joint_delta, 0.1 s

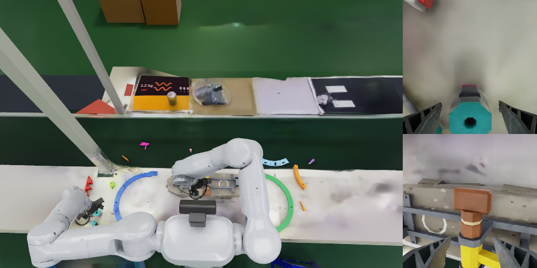R joints 21 -96 -39 -101 14 4 67, 300 0 135, 11 -32 -94, 0 95 -32, 37. L joints 34 11 12 -88 -130 41 19, 171 560 33, 1 -1 -100, 65 -76 1, 52. Camera -124 -32 1317, 53 4 -85, 3 -100 -2

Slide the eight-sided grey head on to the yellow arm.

R500500500500500500500501 L503495505503502491498460
